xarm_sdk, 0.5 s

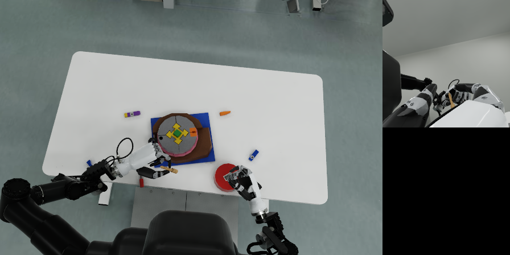R 277 -149 223, 14 76 64, 97 1 -23, 26, tips 13 127 187, 15 173 205, -4 127 155, -24 136 149, -45 144 144. L 286 51 199, -31 -95 -9, 91 -33 26, 7, tips 17 114 198, 13 157 212, 23 124 157, 41 135 149, 59 146 140. Camera 66 -23 1223, 34 1 -94, 9 -100 2
right.set_servo_cartesian([276.6, -149.0, 223.0, -20.0, -47.4, -74.2])
right.set_gripper_position(231)
right.move_thumb(12.7, 126.6, 187.5)
right.move_index(15.2, 172.8, 205.4)
right.move_middle(-4.2, 127.2, 155.0)
right.move_ring(-24.5, 135.7, 148.8)
right.move_little(-44.8, 144.5, 143.8)
left.set_servo_cartesian([286.1, 50.5, 198.6, 109.5, 74.1, 0.5])
left.set_gripper_position(61)
left.move_thumb(17.1, 114.0, 198.1)
left.move_index(13.0, 157.1, 211.5)
left.move_middle(22.6, 124.0, 157.2)
left.move_ring(40.7, 135.4, 148.8)
left.move_little(58.7, 145.7, 140.1)

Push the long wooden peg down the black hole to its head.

right.set_servo_cartesian([278.0, -117.0, 247.4, -19.4, -29.6, -74.2])
right.set_gripper_position(227)
right.move_little(-44.7, 144.4, 143.8)
left.set_servo_cartesian([282.9, -46.3, 270.3, 54.0, 62.7, -53.8])
left.set_gripper_position(0)
